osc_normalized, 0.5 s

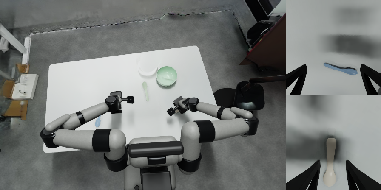R 293 -227 47, 1 1 -100, 87 50 1, 43. L 314 184 160, 4 2 -100, -100 0 -4, 89. Camera -36 42 1232, 35 -2 -94, -7 -100 -1

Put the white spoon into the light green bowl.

[-0.013, -0.006, -0.061, 0.012, 0.012, -0.040, 0.03, 0.000, 0.000, 0.000, 0.000, 0.000, 0.000, -0.98]
